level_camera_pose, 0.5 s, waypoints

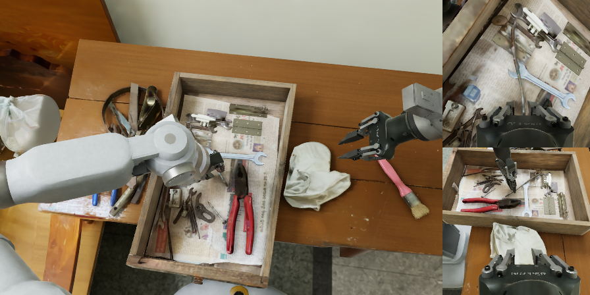R 253 776 298, -50 86 5, 10 1 99, 30. L -11 927 297, 27 95 18, 87 -32 38, 25. Camera 951, 0 93 36, 100 0 0
R563694325450586505510501599030 L497732324527595518587468538025

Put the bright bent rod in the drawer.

L492718325521593530587468538025
